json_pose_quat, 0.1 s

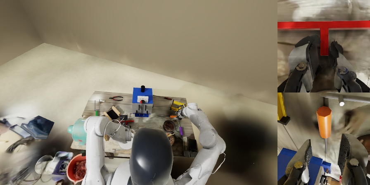R 587 -306 64, 29 25 -92, -95 -1 -30, 39. L 468 173 23, 71 11 -69, 15 -99 0, 12. Camera -42 31 1106, 65 4 -76, 9 -100 2
{"right": {"position": [0.587, -0.306, 0.064], "rotation": [0.193, -0.710, 0.677, -0.018], "gripper": 0.039}, "left": {"position": [0.468, 0.173, 0.023], "rotation": [0.029, -0.918, -0.068, -0.390], "gripper": 0.012}}

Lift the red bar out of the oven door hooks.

{"right": {"gripper": 0.040}, "left": {"position": [0.468, 0.173, 0.020], "rotation": [0.029, -0.917, -0.067, -0.391], "gripper": 0.000}}
